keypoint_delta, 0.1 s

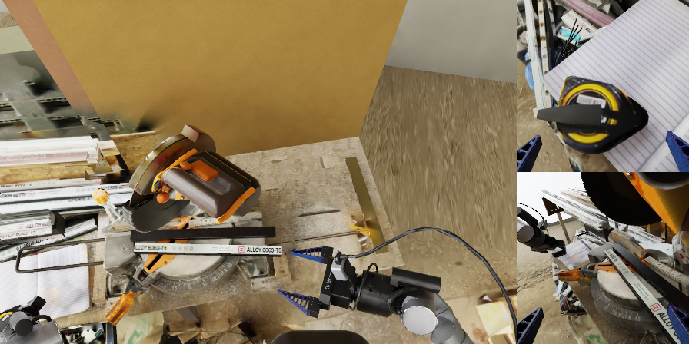R 63 919 257, -95 11 29, 31 20 93, 103. L -677 1147 186, -63 70 33, 46 0 89, 103. Camera 1196, -1 87 50, 100 1 0

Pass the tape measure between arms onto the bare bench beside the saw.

R500500500501501504499499496 L492508503499501496503501504
